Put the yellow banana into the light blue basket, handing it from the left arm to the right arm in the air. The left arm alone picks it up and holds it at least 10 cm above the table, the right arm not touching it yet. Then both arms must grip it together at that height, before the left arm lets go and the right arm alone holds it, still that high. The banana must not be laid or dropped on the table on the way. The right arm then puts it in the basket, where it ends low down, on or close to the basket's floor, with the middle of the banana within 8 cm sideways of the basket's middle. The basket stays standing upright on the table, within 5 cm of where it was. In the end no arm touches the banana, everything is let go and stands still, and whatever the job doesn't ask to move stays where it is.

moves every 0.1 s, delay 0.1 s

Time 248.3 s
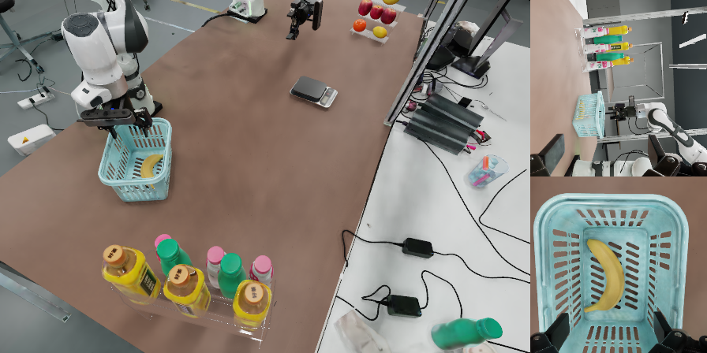C555 R405677402500600500401500486088e369555501 L534654544457500410492400504087e528566679

hold
hold
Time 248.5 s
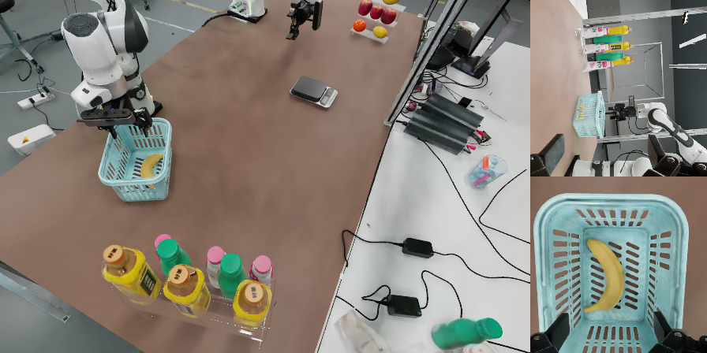C555 R405677402500600500401500486088e369555501 L534654544457500410492400504087e528566679

hold
hold
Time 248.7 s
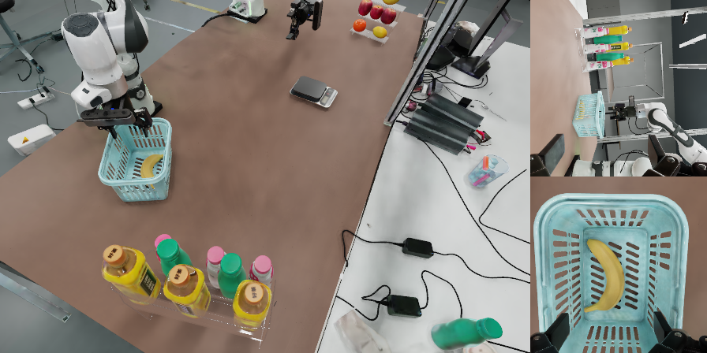C555 R405677402500600500401500486088e369555501 L534654544457500410492400504087e528566679

done
